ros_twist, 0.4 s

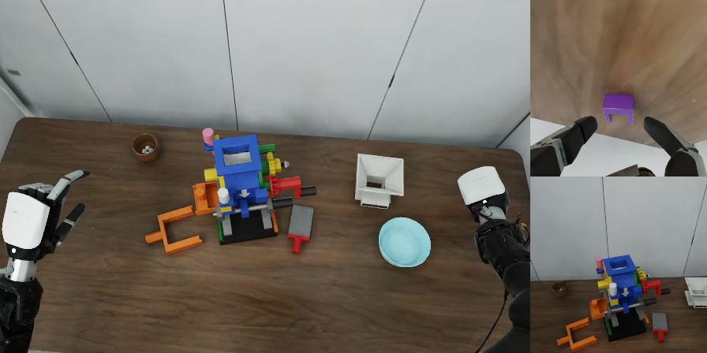R 543 -535 41, 12 -56 -82, 93 36 -11, 44, tips -8 124 182, -7 187 178, -16 123 108, -30 128 112, -51 130 118. L 406 320 247, 66 -46 -59, 54 -27 80, 69, tips 53 117 170, 49 205 163, 39 129 100, 54 131 101, 76 130 103. Camera 102 -56 1005, 44 4 -90, 8 -100 0

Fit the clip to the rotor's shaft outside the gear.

right_twist: {linear: {x: -0.001, y: -0.028, z: -0.047}, angular: {x: 0.00, y: 0.00, z: 0.00}}
right_gripper: {position: 0.052}
right_thumb: {thumb_x: 0.000, thumb_y: 0.000, thumb_z: 0.000}
right_index: {index_x: 0.000, index_y: 0.000, index_z: 0.000}
right_middle: {middle_x: 0.000, middle_y: 0.000, middle_z: 0.000}
right_ring: {ring_x: 0.000, ring_y: 0.000, ring_z: 0.000}
right_little: {little_x: 0.000, little_y: 0.000, little_z: 0.000}
left_twist: {linear: {x: 0.000, y: 0.000, z: 0.000}, angular: {x: 0.00, y: 0.00, z: 0.00}}
left_gripper: {position: 0.074}
left_thumb: {thumb_x: 0.000, thumb_y: 0.000, thumb_z: 0.000}
left_index: {index_x: 0.000, index_y: 0.000, index_z: 0.000}
left_middle: {middle_x: 0.000, middle_y: 0.000, middle_z: 0.000}
left_ring: {ring_x: 0.000, ring_y: 0.000, ring_z: 0.000}
left_little: {little_x: 0.000, little_y: 0.000, little_z: 0.000}
